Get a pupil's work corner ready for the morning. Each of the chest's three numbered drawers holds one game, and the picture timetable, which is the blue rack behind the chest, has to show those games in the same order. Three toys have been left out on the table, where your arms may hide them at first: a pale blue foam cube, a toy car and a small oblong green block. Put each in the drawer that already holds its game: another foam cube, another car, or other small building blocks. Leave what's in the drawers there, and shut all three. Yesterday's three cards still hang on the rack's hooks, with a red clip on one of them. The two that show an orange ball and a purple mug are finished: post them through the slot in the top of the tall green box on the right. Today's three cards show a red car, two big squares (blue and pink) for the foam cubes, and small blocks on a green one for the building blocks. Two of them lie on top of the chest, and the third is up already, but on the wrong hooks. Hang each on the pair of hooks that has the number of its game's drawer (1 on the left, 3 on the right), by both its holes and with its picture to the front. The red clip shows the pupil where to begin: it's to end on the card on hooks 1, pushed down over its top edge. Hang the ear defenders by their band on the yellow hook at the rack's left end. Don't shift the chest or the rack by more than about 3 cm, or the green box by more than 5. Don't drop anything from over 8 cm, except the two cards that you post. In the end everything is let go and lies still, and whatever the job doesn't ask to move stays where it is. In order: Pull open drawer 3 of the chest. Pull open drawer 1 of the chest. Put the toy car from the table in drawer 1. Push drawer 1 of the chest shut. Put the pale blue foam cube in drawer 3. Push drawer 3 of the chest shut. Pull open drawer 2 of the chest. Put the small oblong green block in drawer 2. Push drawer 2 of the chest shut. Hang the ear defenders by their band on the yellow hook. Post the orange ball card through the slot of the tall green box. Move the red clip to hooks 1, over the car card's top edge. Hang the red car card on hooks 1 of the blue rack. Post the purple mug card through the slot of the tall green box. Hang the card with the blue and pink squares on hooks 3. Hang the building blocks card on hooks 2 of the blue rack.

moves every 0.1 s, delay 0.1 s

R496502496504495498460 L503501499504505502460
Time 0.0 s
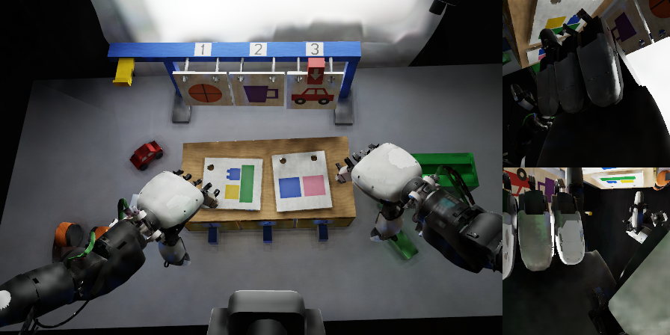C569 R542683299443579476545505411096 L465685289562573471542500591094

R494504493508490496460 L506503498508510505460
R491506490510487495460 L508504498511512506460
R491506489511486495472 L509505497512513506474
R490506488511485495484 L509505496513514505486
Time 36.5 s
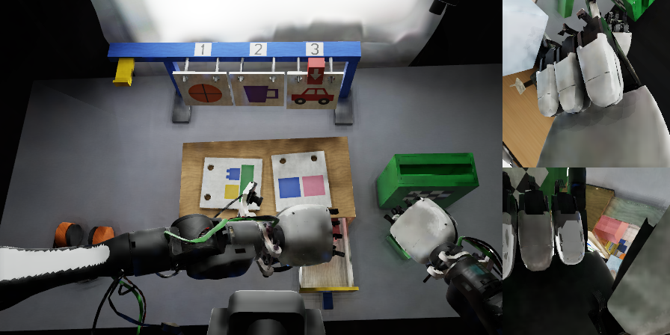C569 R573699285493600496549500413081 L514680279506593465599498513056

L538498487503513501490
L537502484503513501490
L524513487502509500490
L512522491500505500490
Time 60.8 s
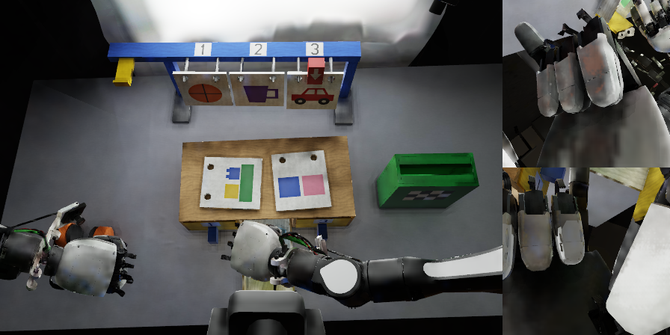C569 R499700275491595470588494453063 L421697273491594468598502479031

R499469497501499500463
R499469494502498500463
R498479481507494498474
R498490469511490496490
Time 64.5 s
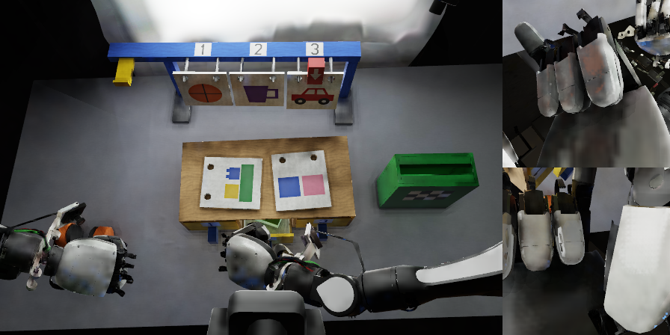C569 R497700283502600507597500476030 L421697273491594468598502479030

R503500513
R503500511
R502500511
R502499512
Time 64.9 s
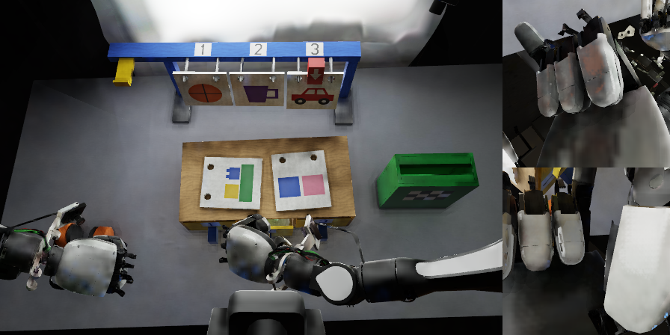C569 R497700286502600507597500476030 L421697273491594468598502479030

R502499511
R502499511
R502499512
R502499509
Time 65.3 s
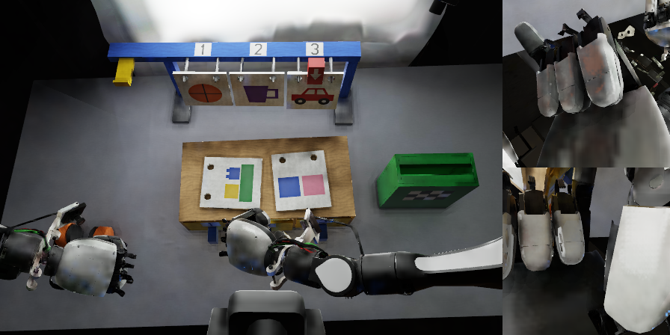C569 R497700289502600507597500476030 L421697273491594468598502479030

R502499506
R502499504
R502499503
R502499503
R502499503
R502499503
R501500503
R501500503
R501500502
R501500502
R501500502
R501500502
R501500502
R501500502
R501500502
hold
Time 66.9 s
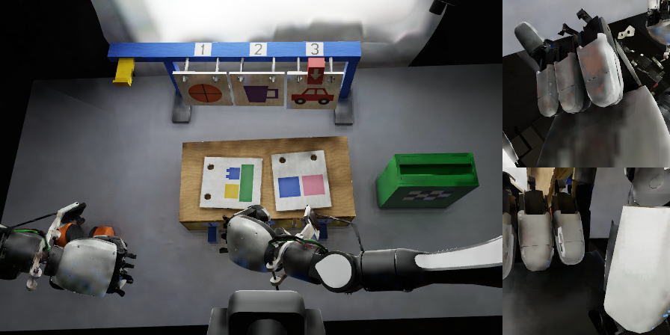C569 R497700290502600507597500476030 L421697273491594468598502479030

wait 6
R500494497 L491501504
R501489493 L483501508499500501500
R500485490 L476507512
R497483487 L475511514
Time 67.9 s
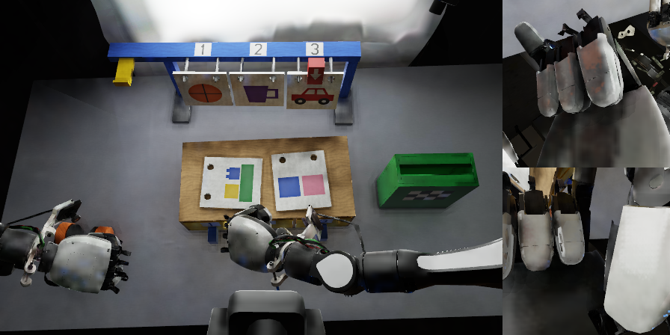C569 R498698290503600508597499474030 L417697275491594467598502478030

R495488487 L483519510
R493494488498497502500 L491522506
R493498488498497502500 L498516502
R493498488498497502500 L500514500
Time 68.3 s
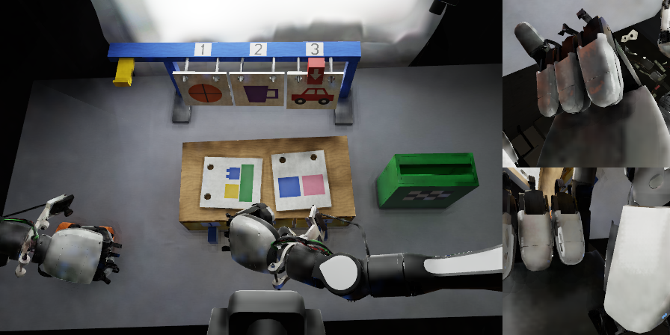C569 R499695290503600509596499472030 L411703278490594467598503479030

R493498488498497501500 L500513500
R493499488498497501500 L500512500
R493499490498497502500 L500509499
R495500492497498501500 L500507500
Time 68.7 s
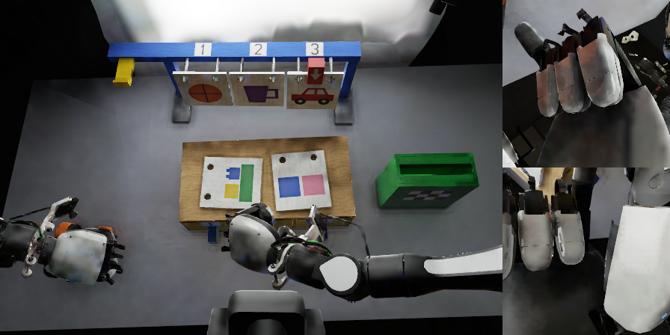C569 R499694289502599510596500473030 L411708278491594467598502479030

R497501494 L500507500
R498500497 L500508500
R499500498 L500508500
L500508500
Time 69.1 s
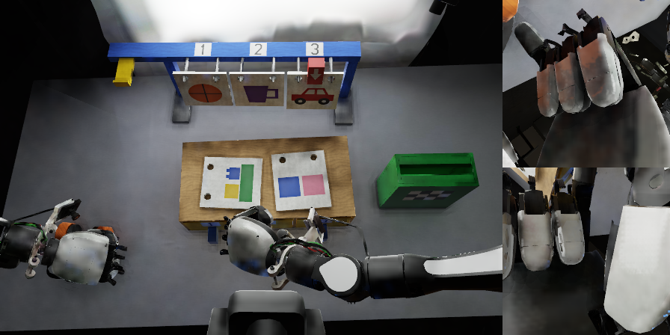C569 R498694288503600508597500474030 L411710278491594467598502479030

L500505500501500500471
L500503500501500500471
L500501500500500500484
hold
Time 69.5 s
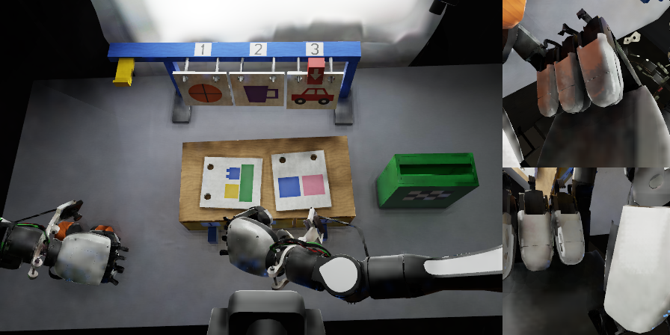C569 R498694288502600508597500474030 L411712278491594468598502479006

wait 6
R496491501499503503500 L500489499
R493482502498507505500 L499478499
R489477512498511507500 L501471505500496499498
R487477521497513508500 L502470513500492498498
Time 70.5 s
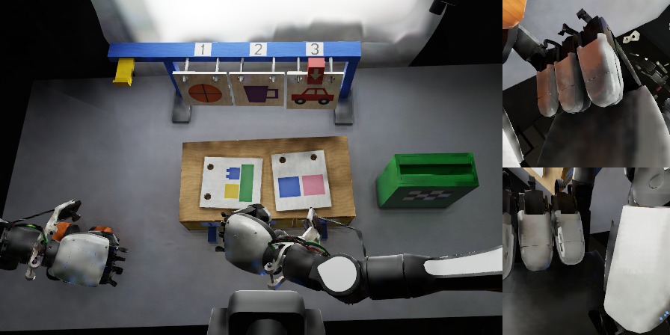C569 R496690288498600505595503468030 L411708278491594467598502480006

R486481529497514507500 L505477522501486497498
R488486534497515506500 L507483528501483496498
R489489536496515505500 L508489527500482494498
R488490535496514505500 L508491526500482493498
